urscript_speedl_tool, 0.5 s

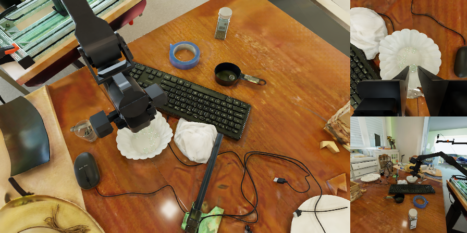R -106 544 242, 14 96 -23, -85 -1 -53, 14. Camera 621, -1 89 45, 100 1 0

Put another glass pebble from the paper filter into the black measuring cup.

speedl(in_tool([0.015, -0.077, 0.006, 0.05, 0.07, -0.13]), a=5)
rq_move(229)
